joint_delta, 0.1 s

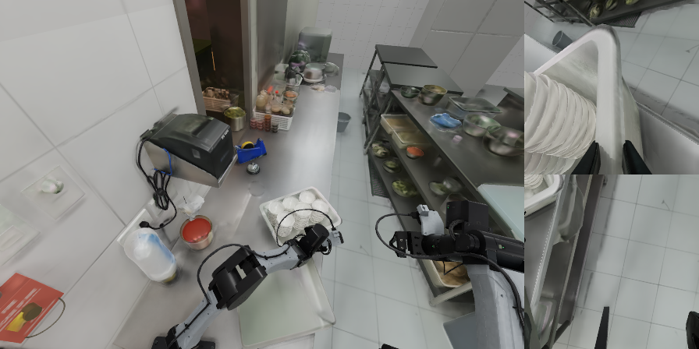R joints -13 76 98 -84 -7 -12, 272 -354 315, 47 1 -88, 0 -100 -1, 98. L joints -52 133 95 10 -15 39, 426 -167 97, 72 -52 -46, -67 -36 -65, 15. Camera -41 70 892, 70 4 -71, 7 -100 2

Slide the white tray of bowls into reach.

L500477478477526506485
